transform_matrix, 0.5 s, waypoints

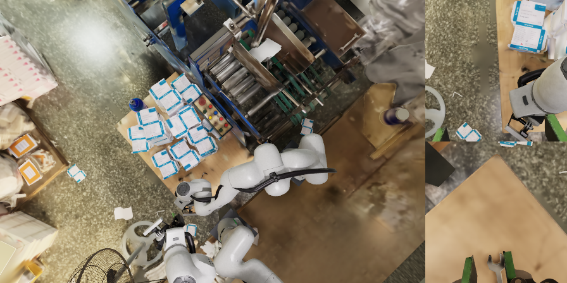R 306 314 50, -23 19 -95, 62 78 0, 30. L 342 387 475, 46 1 -89, -3 -100 -3, 88. Camera 380 50 1466, 5 -6 -100, -74 -68 0
right matrix: -0.745 0.625 -0.233 0.306 0.597 0.781 0.185 0.314 0.298 -0.001 -0.955 0.050; gripper: 0.030
left matrix: 0.888 -0.028 0.459 0.342 -0.040 -0.999 0.015 0.387 0.458 -0.031 -0.888 0.475; gripper: 0.088

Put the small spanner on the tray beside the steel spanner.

right matrix: -0.796 0.582 -0.165 0.374 0.570 0.813 0.119 0.273 0.203 0.001 -0.979 0.048
